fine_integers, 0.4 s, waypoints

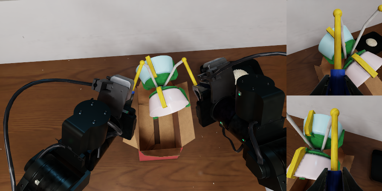R 333 -147 413, 82 30 -49, 35 -94 1, 14. L 319 24 422, 80 -44 -41, -47 -88 3, 14. Camera 69 3 896, 47 -3 -88, -8 -100 -1
33345,-14664,41320,-25367,-4678,-14793,1440,31856,2374,42241,23514,-5604,15166,1426

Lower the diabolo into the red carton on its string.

32234,-14617,41819,-25051,-4678,-14979,0,32560,2966,41752,23997,-5220,15456,0
